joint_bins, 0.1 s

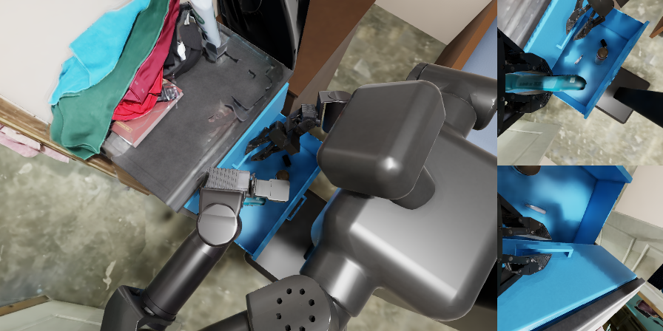R joints 18 -23 12 -103 41 -20 42, 321 -51 -144, 39 70 -59, 83 2 56, 29. L joints -65 58 -88 -150 -30 33 -93, 240 124 22, 0 0 -100, -53 85 0, 33. Camera 135 201 835, 16 -21 -96, -79 -61 0

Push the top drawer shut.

133 127 126 119 127 131 130 74 128 128 128 128 128 128 128 0
